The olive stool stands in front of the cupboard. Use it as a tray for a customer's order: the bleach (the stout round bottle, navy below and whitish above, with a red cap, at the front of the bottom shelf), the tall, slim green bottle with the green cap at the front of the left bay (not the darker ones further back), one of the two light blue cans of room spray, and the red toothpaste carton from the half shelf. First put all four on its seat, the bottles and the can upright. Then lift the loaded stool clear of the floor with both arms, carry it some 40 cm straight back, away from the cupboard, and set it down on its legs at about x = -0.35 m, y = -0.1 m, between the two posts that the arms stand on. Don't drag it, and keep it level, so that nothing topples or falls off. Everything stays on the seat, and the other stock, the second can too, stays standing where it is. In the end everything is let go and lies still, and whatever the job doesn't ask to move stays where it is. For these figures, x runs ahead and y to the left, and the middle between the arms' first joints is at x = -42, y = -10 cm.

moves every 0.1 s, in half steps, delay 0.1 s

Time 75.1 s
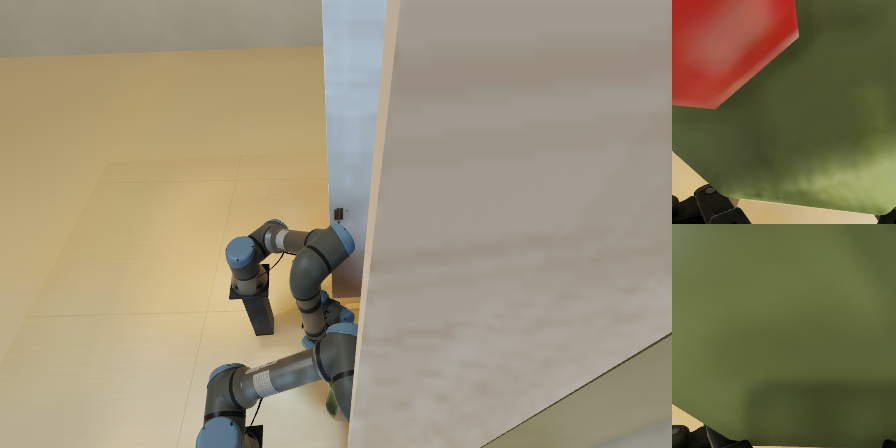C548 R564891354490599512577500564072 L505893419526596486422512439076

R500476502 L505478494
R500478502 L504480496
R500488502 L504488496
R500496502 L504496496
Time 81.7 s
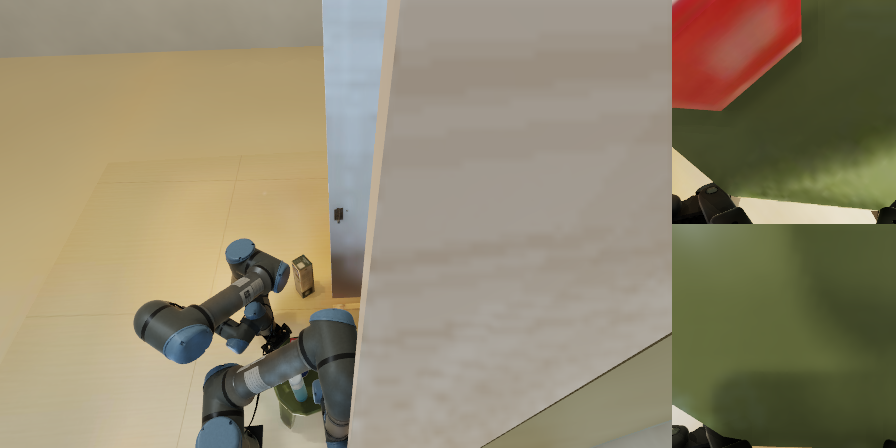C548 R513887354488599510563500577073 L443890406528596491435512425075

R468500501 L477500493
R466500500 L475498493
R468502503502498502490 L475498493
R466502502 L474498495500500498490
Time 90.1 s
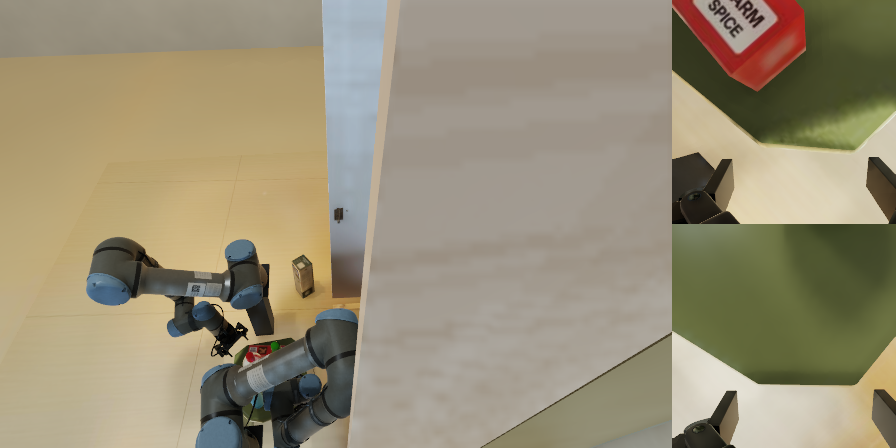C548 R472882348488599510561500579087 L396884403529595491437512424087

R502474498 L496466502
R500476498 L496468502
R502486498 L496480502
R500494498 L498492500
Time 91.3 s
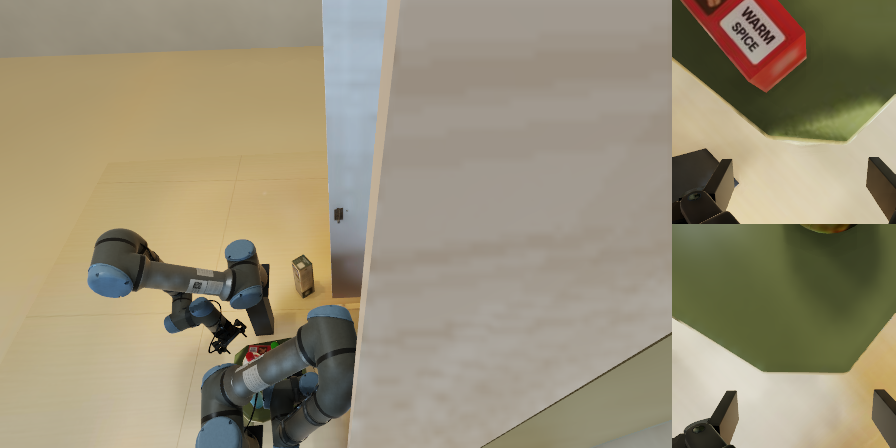C548 R473877348488599510561500579087 L395877404529595491437512424087

hold
hold
hold
hold
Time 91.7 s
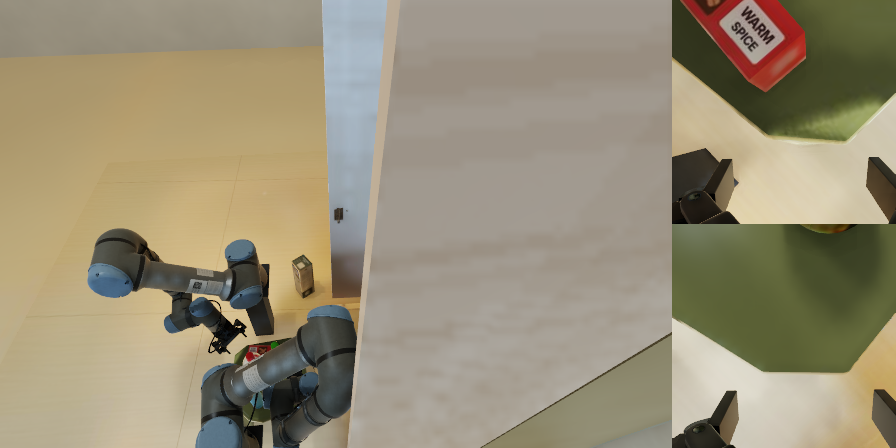C548 R473877348488599510561500579087 L395877404529595491437512424087

done
